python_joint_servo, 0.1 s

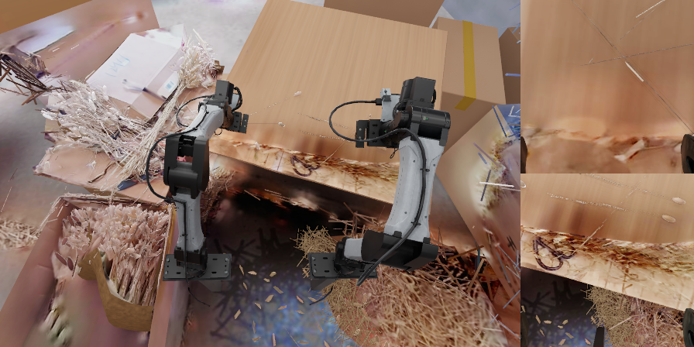R joints -14 76 99 -83 -6 -11, 276 -280 818, 50 -2 -86, -3 -100 0, 98. L joints -10 119 93 -36 0 1, 500 138 589, 47 -9 -88, -19 -98 0, 98. Camera -177 44 1455, 47 -1 -88, -1 -100 1
right.servo_j([-0.240, 1.334, 1.730, -1.450, -0.106, -0.185])
right.gripper.move(0.098)
left.servo_j([-0.180, 2.070, 1.623, -0.630, 0.005, 0.009])
left.gripper.move(0.098)

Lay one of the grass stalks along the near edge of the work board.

left.servo_j([-0.196, 2.146, 1.705, -0.591, -0.006, 0.007])
